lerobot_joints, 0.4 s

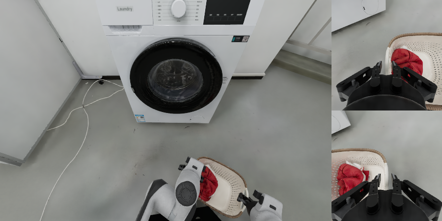R joints 10 40 -15 -118 2 184 -18, 683 -325 165, 45 -16 -88, -46 -89 -7, 32. L joints -9 67 -17 -64 21 156 -47, 808 -65 170, 42 -22 -88, -47 -88 -1, 32. Camera 625 64 961, 60 3 -80, 2 -100 -1
{"right_j1.pos": 10.1, "right_j2.pos": 39.5, "right_j3.pos": -15.1, "right_j4.pos": -118.0, "right_j5.pos": 2.3, "right_j6.pos": 183.9, "right_j7.pos": -18.3, "right_grip.pos": 37, "left_j1.pos": -9.3, "left_j2.pos": 66.6, "left_j3.pos": -16.6, "left_j4.pos": -63.9, "left_j5.pos": 21.1, "left_j6.pos": 156.3, "left_j7.pos": -46.8, "left_grip.pos": 37}

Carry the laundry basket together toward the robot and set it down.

{"right_j1.pos": 16.9, "right_j2.pos": 27.8, "right_j3.pos": -21.5, "right_j4.pos": -125.2, "right_j5.pos": 0.6, "right_j6.pos": 178.2, "right_j7.pos": -17.1, "right_grip.pos": 82, "left_j1.pos": -6.2, "left_j2.pos": 54.1, "left_j3.pos": -18.3, "left_j4.pos": -76.7, "left_j5.pos": 20.3, "left_j6.pos": 155.9, "left_j7.pos": -46.9, "left_grip.pos": 82}
